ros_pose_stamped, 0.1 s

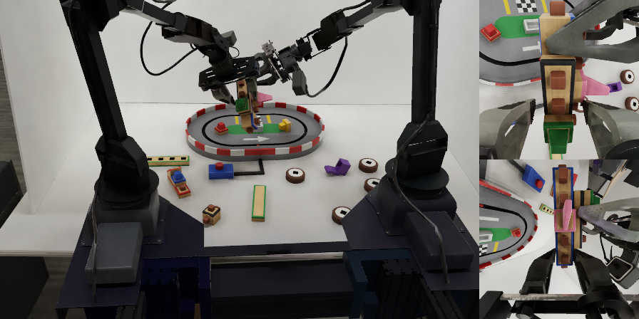R 380 18 247, 1 88 -48, -54 40 74, 31. L 308 37 221, 32 -42 -85, -26 -90 35, 54. Camera -723 124 713, 84 -6 -55, -7 -100 0
right_pose: {position: {x: 0.3805, y: 0.0177, z: 0.2468}, orientation: {x: -0.241, y: 0.824, z: 0.491, w: 0.147}}
right_gripper: {position: 0.0312}
left_pose: {position: {x: 0.3080, y: 0.0369, z: 0.2211}, orientation: {x: 0.956, y: -0.097, z: 0.189, w: 0.200}}
left_gripper: {position: 0.0544}

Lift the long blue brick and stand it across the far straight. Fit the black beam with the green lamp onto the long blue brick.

right_pose: {position: {x: 0.3817, y: 0.0155, z: 0.2461}, orientation: {x: -0.239, y: 0.826, z: 0.488, w: 0.149}}
right_gripper: {position: 0.0000}
left_pose: {position: {x: 0.3079, y: 0.0369, z: 0.2211}, orientation: {x: 0.957, y: -0.097, z: 0.189, w: 0.200}}
left_gripper: {position: 0.0553}
